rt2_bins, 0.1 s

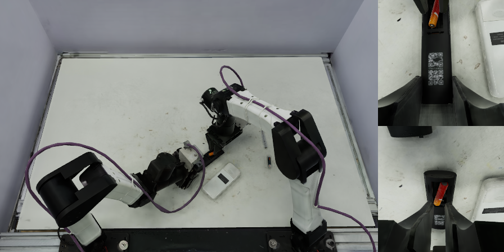R 301 -65 41, -3 -3 -100, -78 -62 5, 14. L 237 12 19, 54 -70 -46, -79 -61 0, 40. Camera -153 26 947, 51 0 -86, -1 -100 0

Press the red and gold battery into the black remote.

0 128 128 128 128 128 128 216 128 128 128 128 128 128 199
